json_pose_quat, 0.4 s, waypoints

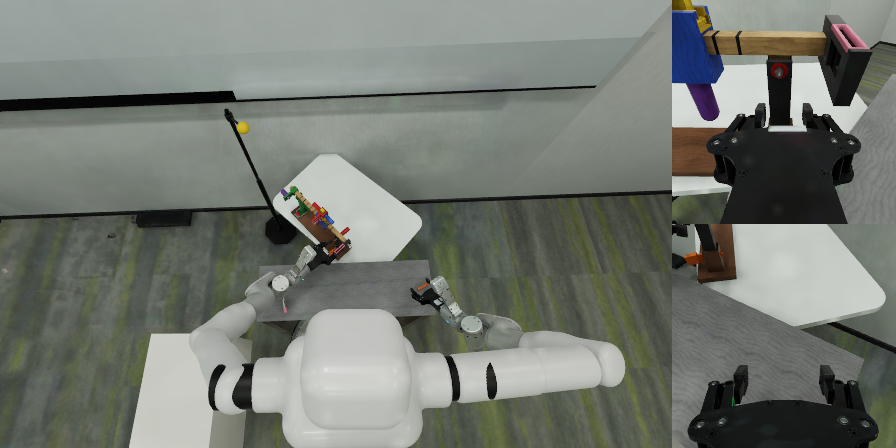R 279 -283 141, 69 38 -62, 50 -87 2, 61. L 452 37 114, 63 -73 -27, -75 -66 1, 37. Camera 37 14 1368, 38 0 -93, -4 -100 -2
{"right": {"position": [0.279, -0.283, 0.141], "rotation": [0.104, -0.869, -0.235, -0.423], "gripper": 0.061}, "left": {"position": [0.452, 0.037, 0.114], "rotation": [0.253, 0.726, -0.328, 0.549], "gripper": 0.037}}

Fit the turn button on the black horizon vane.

{"right": {"position": [0.258, -0.335, 0.071], "rotation": [0.110, -0.847, -0.200, -0.480], "gripper": 0.062}, "left": {"gripper": 0.038}}
